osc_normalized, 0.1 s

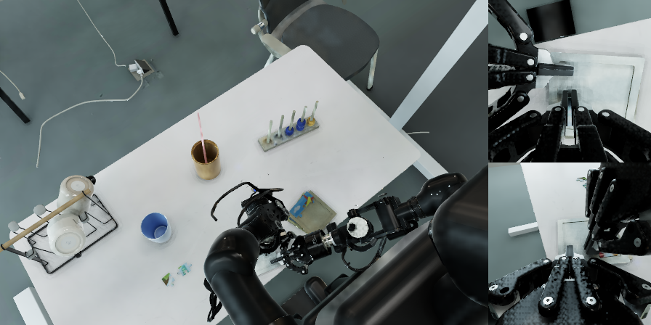R 228 69 21, 30 81 -50, 94 -34 0, 0. L 266 71 22, -14 3 -99, 20 98 0, 6. Camera 157 236 1108, 32 -24 -92, -60 -80 0

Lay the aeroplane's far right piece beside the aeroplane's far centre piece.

[0.000, 0.000, 0.000, 0.000, 0.000, 0.000, 1.00, 0.006, 0.002, 0.038, 0.000, 0.000, 0.000, 0.92]
